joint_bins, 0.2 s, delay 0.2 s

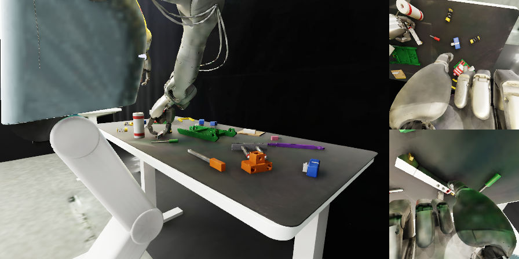R joints 99 2 -53 79 -132 -34 25, 297 65 17, 7 5 -100, 52 -85 0, 25, tips -36 -79 201, -32 -109 200, -18 -75 101, 2 -78 93, 20 -85 82. L joints 157 -3 -109 113 -2 11 -12, 363 365 246, -40 -4 -92, 57 78 -28, 44, tips -50 75 198, -50 129 199, -21 77 100, 0 79 94, 18 86 83. Camera -139 -683 200, 63 75 -19, 77 -64 0

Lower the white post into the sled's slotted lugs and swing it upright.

127 129 128 126 128 128 128 65 128 128 128 128 128 128 128 128 128 128 128 128 128 128 128 128 128 128 128 128 128 128 116 128 128 128 128 128 128 128 128 128 128 128 128 128 128 128
